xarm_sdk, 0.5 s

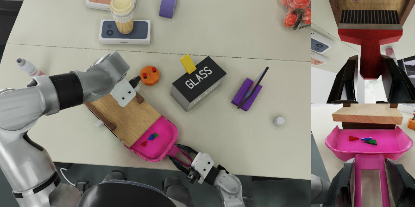R 184 -59 40, 42 90 -12, 91 -42 -1, 34. L 324 168 167, 28 41 -87, -84 55 -1, 24. Camera 70 -22 728, 34 6 -94, 16 -99 0
right.set_servo_cartesian([183.5, -59.2, 39.9, -176.0, -82.9, 61.1])
right.set_gripper_position(352)
left.set_servo_cartesian([323.7, 167.9, 166.6, -179.4, 29.6, -122.9])
left.set_gripper_position(248)

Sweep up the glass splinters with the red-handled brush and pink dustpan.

right.set_servo_cartesian([183.4, -59.2, 40.1, -175.8, -82.9, 60.9])
right.set_gripper_position(0)
left.set_servo_cartesian([329.6, 169.3, 167.8, -178.7, 30.2, -122.9])
left.set_gripper_position(0)
